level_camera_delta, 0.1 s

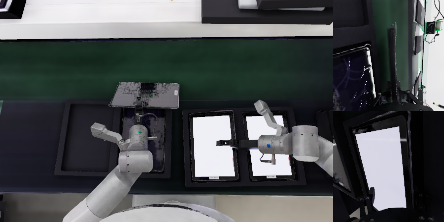R 190 799 128, -61 78 12, 78 62 -6, 71. L -120 761 270, -6 54 84, 2 -84 54, 9. Camera 855, -3 95 31, 100 3 0

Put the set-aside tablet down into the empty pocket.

R510500503498493496499 L485462504502509501491
